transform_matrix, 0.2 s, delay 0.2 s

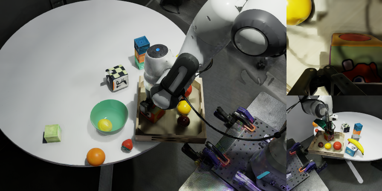R 489 69 56, 0 1 -100, 3 100 1, 69. Camera 85 590 1110, 37 -42 -83, -75 -66 0
matrix: -1.000 0.029 -0.002 0.489 0.029 1.000 0.006 0.069 0.002 0.006 -1.000 0.056; gripper: 0.069

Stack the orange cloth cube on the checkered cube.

matrix: -0.999 0.032 -0.002 0.485 0.032 0.999 0.006 0.070 0.002 0.006 -1.000 0.059; gripper: 0.029
